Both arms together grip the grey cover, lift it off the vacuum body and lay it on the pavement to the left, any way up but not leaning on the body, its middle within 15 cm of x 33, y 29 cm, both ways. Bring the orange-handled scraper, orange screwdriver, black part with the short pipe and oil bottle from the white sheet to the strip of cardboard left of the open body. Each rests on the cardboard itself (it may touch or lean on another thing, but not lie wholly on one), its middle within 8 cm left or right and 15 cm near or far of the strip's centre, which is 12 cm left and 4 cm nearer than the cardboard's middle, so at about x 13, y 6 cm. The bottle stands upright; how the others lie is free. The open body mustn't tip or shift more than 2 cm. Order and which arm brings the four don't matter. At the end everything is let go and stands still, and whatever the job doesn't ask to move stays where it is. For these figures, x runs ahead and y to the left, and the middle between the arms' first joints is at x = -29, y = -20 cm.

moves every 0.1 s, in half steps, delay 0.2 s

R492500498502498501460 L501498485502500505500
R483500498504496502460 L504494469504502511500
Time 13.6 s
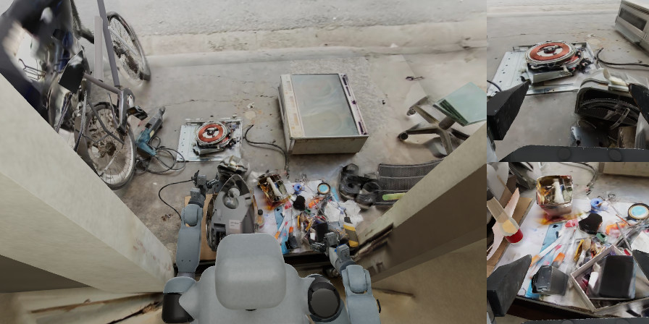C558 R584817351478560577596498529101e596759204 L451816439515528595599501484101e434812278

R470502494505496504464 L510490438506504521500e447490440
R461502492506494505483 L510484416509504527500e432484420
R447502490508492506494e494484490 L521480390510508534500
R437502487508490506500e494486490 L524476374511508541500
R424506483510488507500 L525472367515508543500
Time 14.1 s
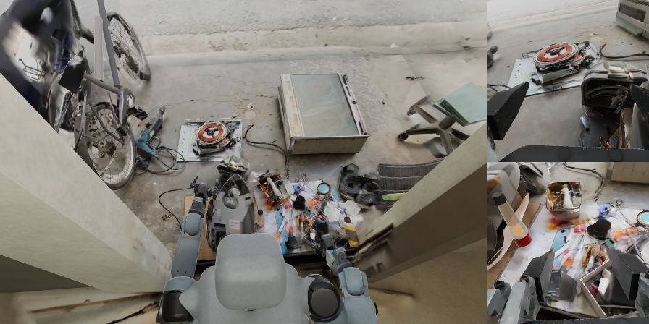C558 R578817351474555579595499532056e594758203 L451814425512526596597518483101e425809265

R415504483512488508500 L528474365513510542500
R411508481511490510500 L527478364511510541500
R412508484512492508500 L524476365513508542500
R412512484510492507500 L525486363511508541500
R412512484509494509500 L527492364508510542500
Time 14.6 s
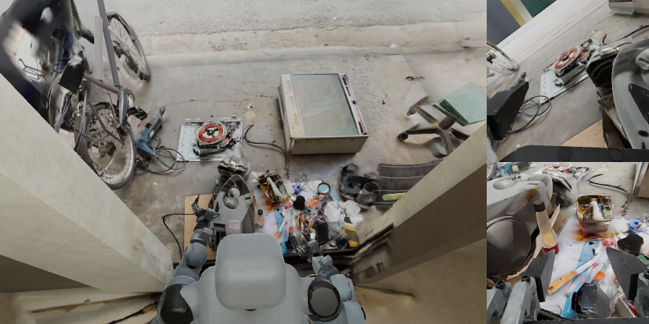C558 R558818347463545582591500541056e590757200 L454807393509518598580557482101e411795237

R416512485508496506500 L524498365507510541500
R418514485508496506500e493510501 L522502364507508541500
R424512487508496506500e500510504 L522520364504508542500
R427518484505496504500 L521536366499508542500
R435514486505496504500 L516572385495508542500
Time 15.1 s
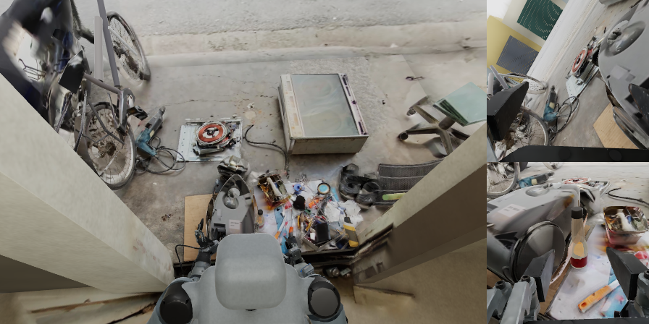C558 R537820344457535583589500546056e585759199 L459804359509511599549586486101e399771216

R443512490505498503500 L513600406490508542500
R451512491e506514510 L509612442489508537500
R453512492503500504500e516514512 L507612468489508532500e535524484
R455510491 L503598490491506527500e545534482
R464512491502498501500 L498588499492504521500
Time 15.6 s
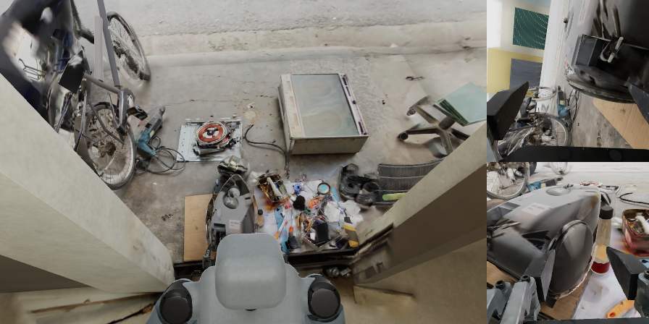C558 R522823341455531584588500547056e583762200 L462823336512519598514597480101e397761211

R476506495 L499566506497504516500
R483506498e519508511 L499556506496502513500e531528495
R485504499502500501500e524510514 L500540504496502509500e536518486
R482504496 L498526504497500505500
R488504497 L496514503
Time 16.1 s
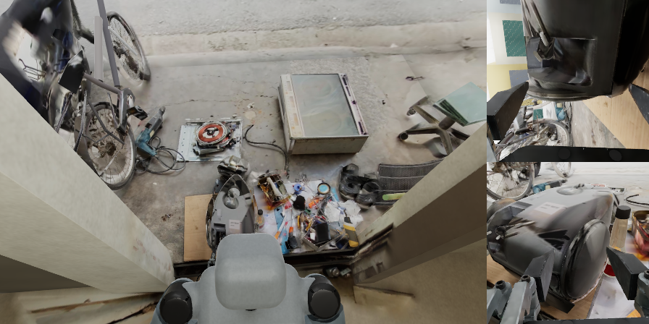C558 R515825340454529584588500548056e584765201 L463841336512526596497597475101e405768209

R496502500 L499506502
hold
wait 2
R497512512 L501504512
R494522522502502501500 L501508525
R492528525 L504508533
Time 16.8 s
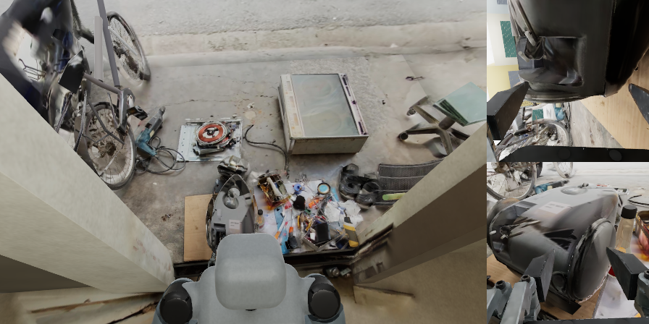C558 R513826339454529584588500548056e585766203 L462843337511527596495596474101e408770209

R490530524e510538529 L504508533e523524503
R492526521e519532529 L506506525e526518497
R493522514 L499506520
R497512505500500500460 L499504511499500502460
R499504502500500500460 L498502504500502500460
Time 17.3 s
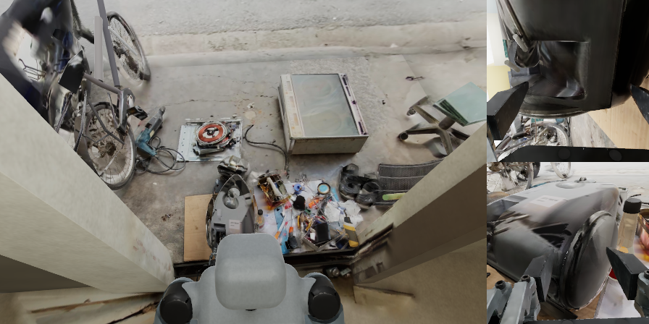C558 R511832345455528585588500547056e584774208 L463845344511527596495596474101e411775210

R500500500500500500460 L499498502500500500460
R498502499500500500470 L498506499499500502460
R498502499500498500470 L496506498499500502460
R499500497500498500470 L496506498500500500460
L498506499
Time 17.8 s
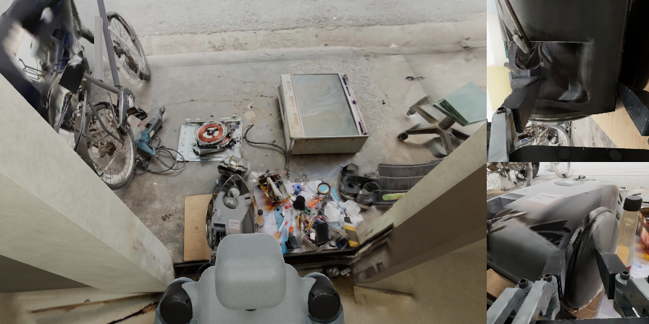C558 R511833346455528585588500547031e584776209 L464845345512526596495597474080e411776211

L496506498
L496504498
L498504499
L498504499
L496504498
L496504498
L498504499
R498484499 L498488499
R497468501 L497474501
R498438504 L498442504
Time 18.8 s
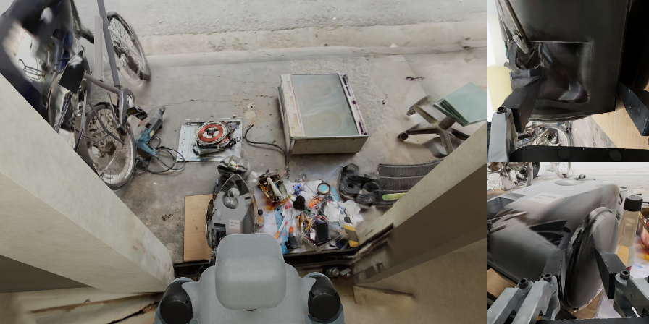C558 R511833346455528585588500547031e585775208 L464845345512526596495597474080e411775210

R498410508 L497414510
R497392510506500501490 L497396514e496464476
R497392510508500502490e521476494 L495394515508500502490e504464473
R489396517514498503490e520494505 L488400521513496500490
R482398527519496503490 L481404529518494500490
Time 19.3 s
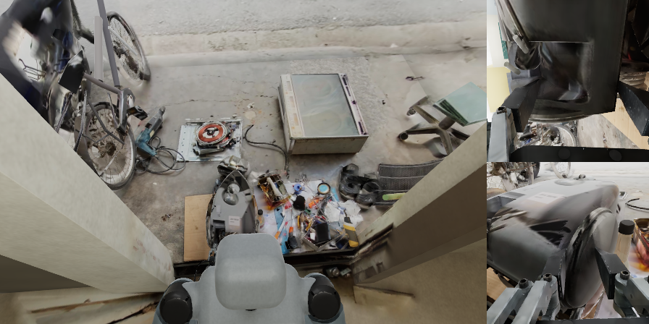C558 R512818346455529584588499547031e586772207 L464830345512528595495596473080e409770207

R457428561513488504490 L456428550513488504490
R437452592506480505490 L434448566506482505490e538534499
R425466608504478506490 L425462572505478504490e552550503
R420470608504478506490 L420468572502476505490
R416476608502478505490 L420474572500478504490
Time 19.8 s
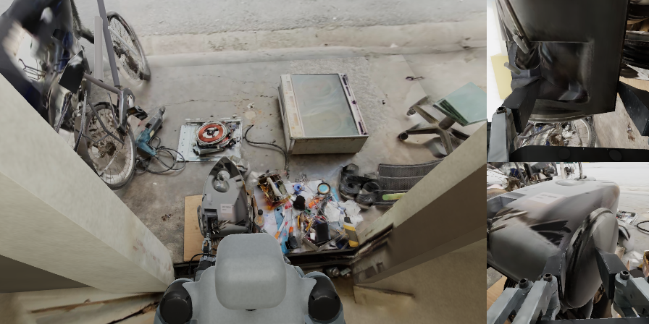C558 R502804360446524581583498556031e587785220 L455816355502522597495597478080e413771206

R414476607500478504490e478584676 L418474571501478503490e544564533
R410478603499478502490e480562682 L416478568501478503490e551566536
R406480601500478500490 L415480565501478503490
R403484597498480499490 L414484562499478502490
R401484594498480499490e470504670 L413486560498478499490
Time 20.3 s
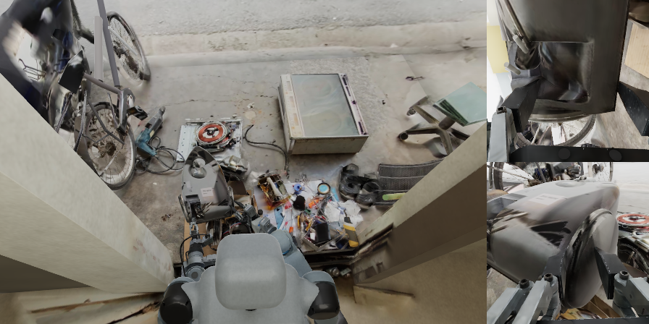C558 R481803386431525568570502571030e579808261 L435813372482526595499596474080e423786214

R396486589496480498490e476484671 L410492556497480496490
R392490588496480494490 L408498555498482495490e519548565
R396506580497480492490 L413518551499480493490e526544560
R400520576498482490490e463450635 L417536546498480490490
R420540559499486488490e478448612 L436556535498484490490
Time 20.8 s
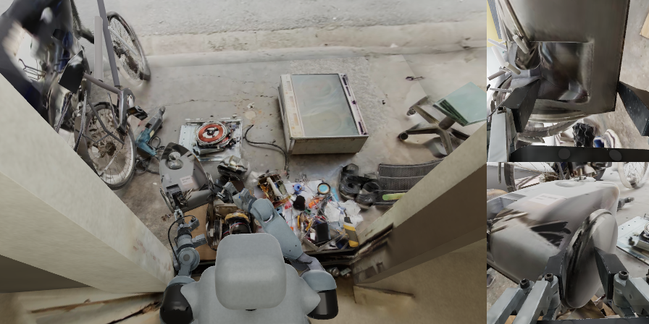C558 R455803408421531553556503582029e570807301 L413814385467531589508595470080e427799229

R433546545502486487490 L448562528501488489490
R450550533501490489490 L462568519503490490490
R461548525503492490490 L468564515504490493490
R469550518503494490490e495466547 L477566511504492493490
R472550517503494490490e499464548 L480568510504494493490e499506515
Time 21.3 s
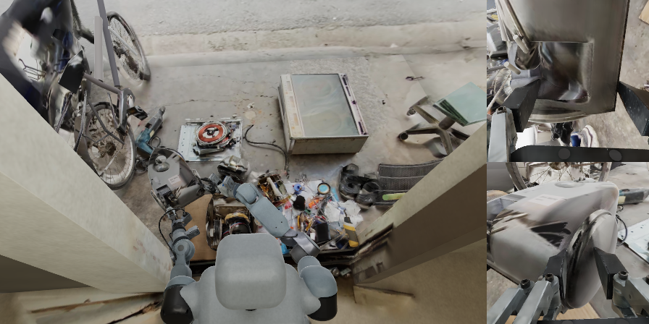C558 R438815420419540543546498589029e562798323 L401830392460536584522593470080e432805238

R478552514505494489490 L485568508504494491490e491504513
R480554510504494491490 L486568506504496493490
R483548507504496493490 L488562505504496495490
R486542506504496493490e491482522 L489554504504496495490
R488528505e497480523 L489538504504496497490e479500512
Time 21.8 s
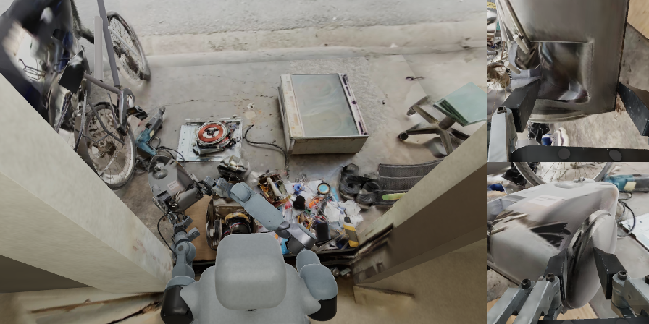C558 R433830423421546540541492591028e559792331 L399850394460538583532591474080e434807242

R491518505504498497490 L491526505504498497490e469498509
R496512505 L491514505
R494506504 L489506504
R496502500 L488504501
R495500496e505492509 L487504500e485498504
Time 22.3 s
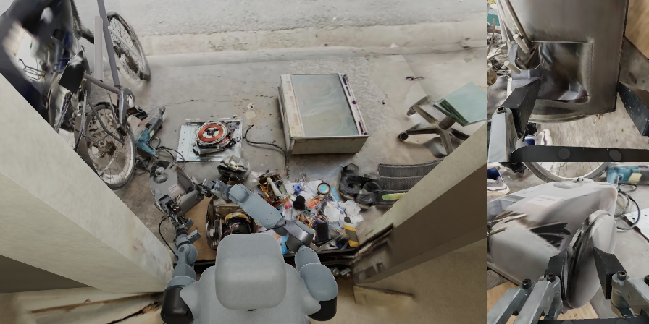C558 R432838424422548540540489591027e557790334 L399859394460538584536590476080e433807244

R495500496e505492509 L487504498e485498504
R495500496 L487504498
R495500496 L487504498
R496500494 L487504498
R495500496 L487504498
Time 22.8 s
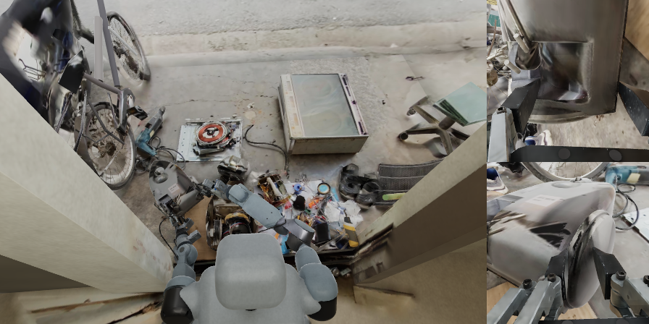C558 R432838424422548540540489591026e558789335 L399859395460537584535591477080e431807244

R495500496 L487504498
R495500496500498500530 L487504498
R495500496500498500530 L487504498
R497498496500500500525 L487504498
R499496502500502500508 L487502496
L487504496
L487504496
L487504496
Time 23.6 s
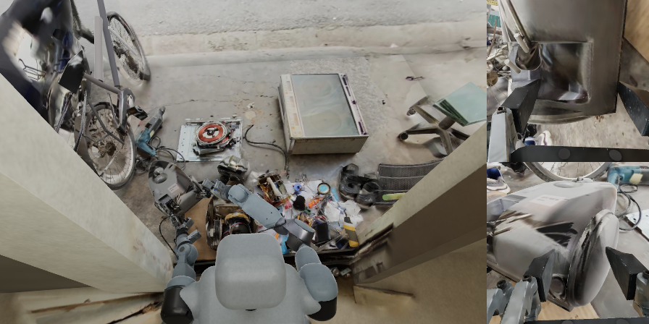C558 R431838423422548540539489591054e558789335 L400859395460537584535591477080e431807244

L487504496
R505490498 L487502496
R509480495 L487504496
R519460494 L479504497497496505490
R523448489 L474506498494496508490
R523444489e547484509 L467508499492496512490e472498515
R520446487e545480513 L458510499490494515490e472498517
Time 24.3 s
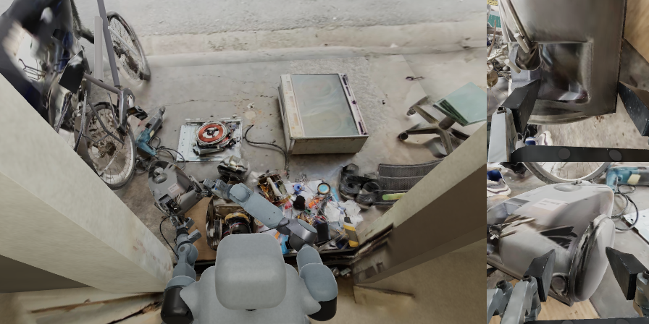C558 R434833422422549540540489591055e561788335 L400859395460537584534591476080e431807245

R518456491 L456512499488494514490
R500500500500500500500 L500500500500500500490
R500500500 L500500500500500500490
R505500498 L512498495
R503492499 L513498497
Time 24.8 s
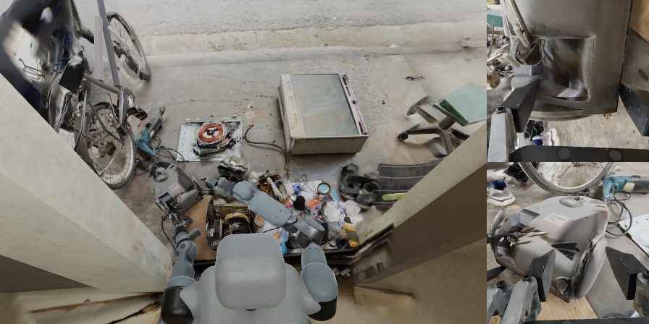C558 R437825421422548540540489591055e568786336 L397859396457538582529592472080e428807247

L510498498
L507498499
L506498501
L504498500
hold
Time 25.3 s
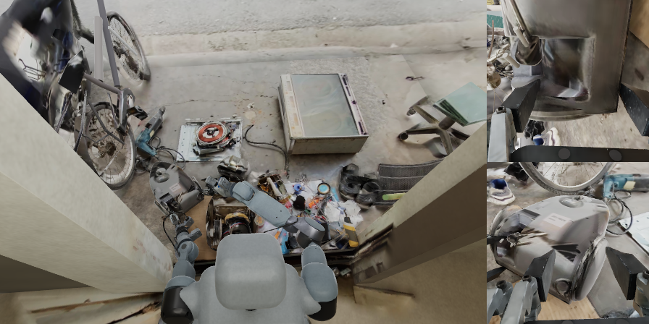C558 R437824420422549540540490591055e568786336 L398859396457539581529592472080e428807247

hold
hold
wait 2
L496502498498500504490
L493504496495500506490
L489506495492500512490
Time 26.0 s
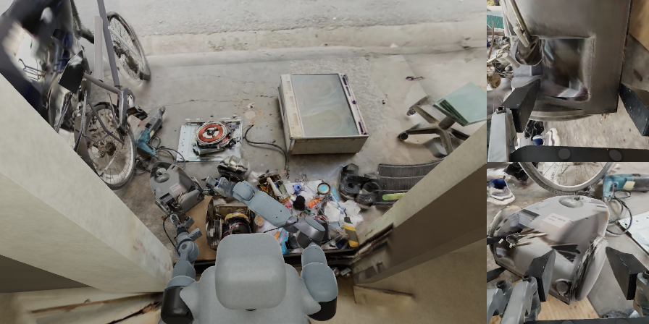C558 R437824420422549540540489591055e569786336 L398859396457539582529592472080e428807247

L486506493492500512490
L486506493493500510490
L487506496494498508490e513504500
L488506497496498505490e518506500
L490510493
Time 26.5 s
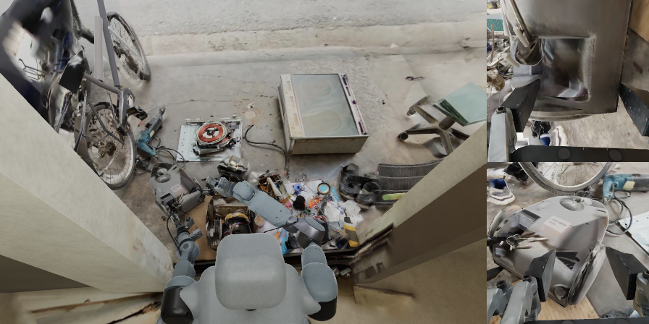C558 R437824420422549540540489591055e569786336 L398859395455539580521592467080e426807247

L490508493
L490508493
L490508493
L490508493
L492508494
L492508494
R513496491501504503491 L492508494497500501518
R524490483502508505491 L492508494497500501518
R543486463503516508493 L492506494499498502515
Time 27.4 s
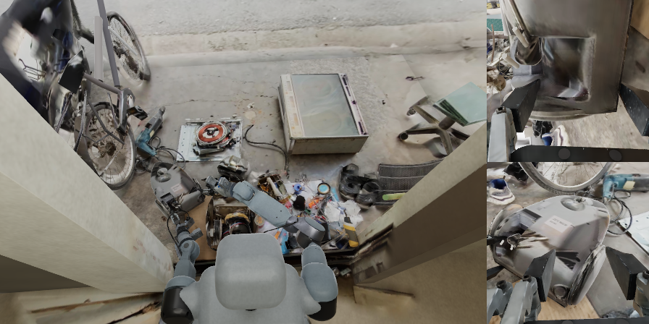C558 R438824420422548541541489591053e570787335 L397859395454539580521592467080e429807247

R556476449504522511500e569532436 L498494504502500501505e513504500
R579472434502528514500e583536414 L507486495
R596466431502532514500 L513482482
R605470431500536513500 L520452481507500490505
R610468440499540511500 L529428485511502481505
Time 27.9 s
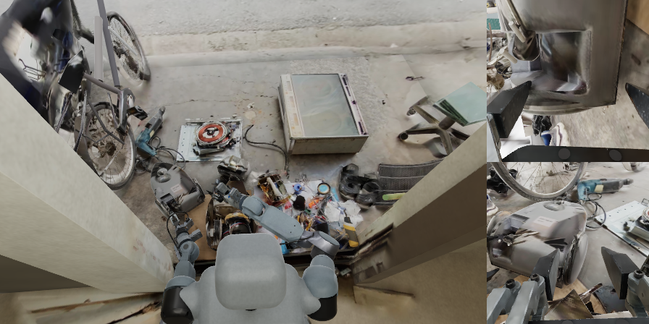C558 R455820412430541558560491579046e584794320 L397859393454540579520592465096e430807246

R614476449496540507500 L538396494516504472500
R616478454495540506500 L549384500520506463500
R620482465493542505500 L559386498521506461500
R620486470492544503500 L568398489518506460500
R622490473493544501500e518500435 L581414480516506459500
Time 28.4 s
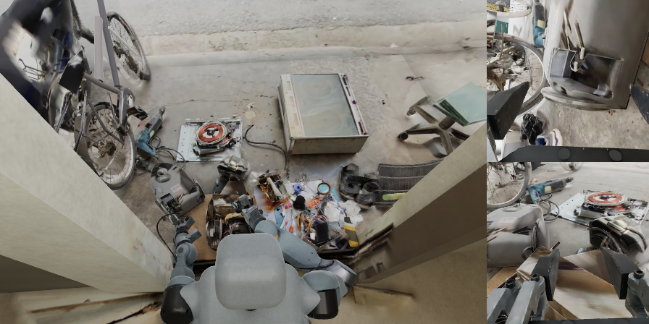C558 R487815401454539580586497551046e597800293 L407840390466541585541587474101e431804236

R621494475490542502500e519494447 L587422473516506459500e508478457
R624498478491538500500 L600440464512508457500e500472451
R624500478493536501500 L606448461509510460500
R626510475491532500500 L617460457507510459500
R626514475491530500500e546468456 L620468456507510459500e507466450
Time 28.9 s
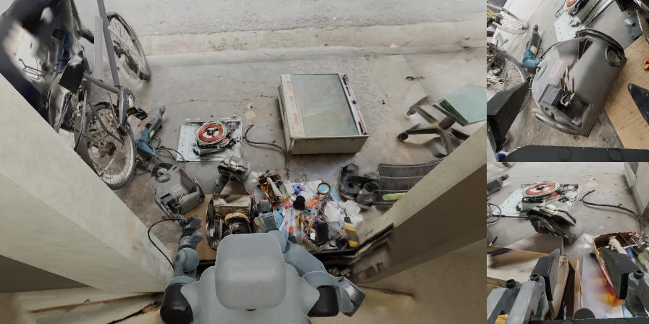C558 R520814395488546588599500514046e601800276 L430823384488540591571567480101e435799225

R629518474494526499500e560454460 L621476457504514460500e479464456
R624520474494522499500 L625482459502518465500
R621530470494518499500 L625486463501520467500
R619530471494516499500 L627492464500522469500e465484490
R608534471494512499500 L626498470498526472500e439494510
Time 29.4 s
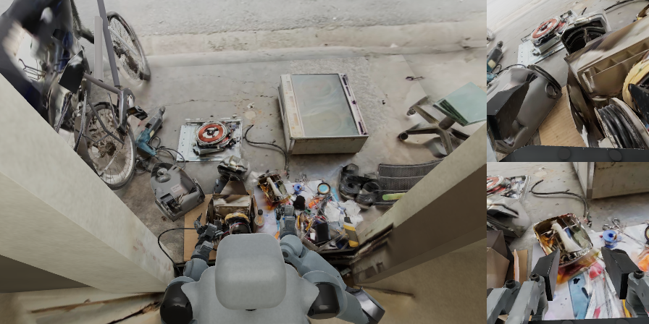C558 R552819388508552585600500490046e613790263 L461817373514538592588539471101e437792216

R596530473496508500500 L629506472496532476500
R581532475496504500500 L628514480494536479500
R572530480496504498500 L626520484492538485500e458536564
R557524483e515462474 L622530487492540489500e453542582
R545520486 L622540484492544494500
